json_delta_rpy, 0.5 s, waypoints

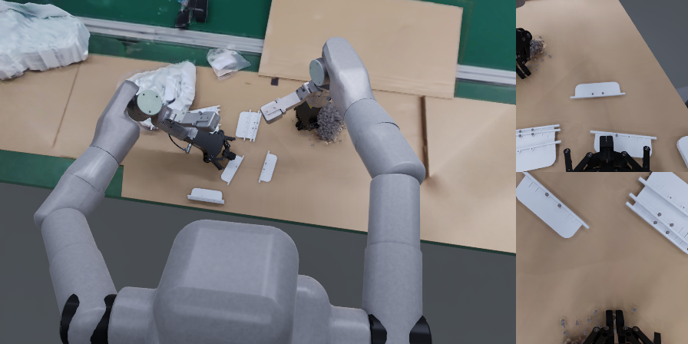R 541 -107 10, -10 19 -98, 87 49 0, 4. L 432 70 27, -22 -80 -56, -96 27 0, 0. Camera -15 -25 1175, 34 2 -94, 7 -100 0

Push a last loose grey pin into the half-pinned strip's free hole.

{"right": {"position": {"x": 1.1, "y": -1.1, "z": 8.1}, "rotation": {"roll": 0.0, "pitch": -0.1, "yaw": -0.2}, "grip": 0.02}, "left": {"position": {"x": -0.2, "y": -0.2, "z": -0.2}, "rotation": {"roll": 0.1, "pitch": -0.1, "yaw": 0.0}}}
